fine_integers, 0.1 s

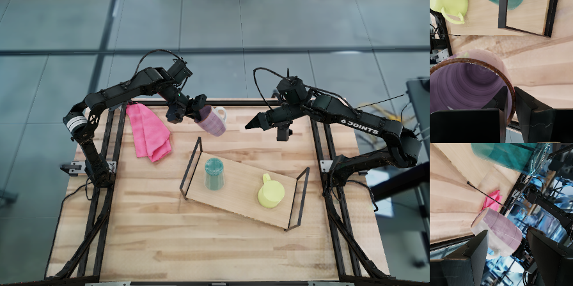R 118 -106 256, -10 84 -53, -49 42 76, 41. L 188 77 192, -24 -62 -75, 15 74 -66, 6. Camera -303 13 1038, 42 0 -91, 0 -100 0
11818,-10627,25607,-7341,25105,14297,4141,18840,7726,19175,-3409,-27588,10277,612

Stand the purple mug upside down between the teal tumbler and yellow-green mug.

14162,-10362,28376,-8488,21562,15258,4176,16317,5150,21323,-5569,-24253,14047,0
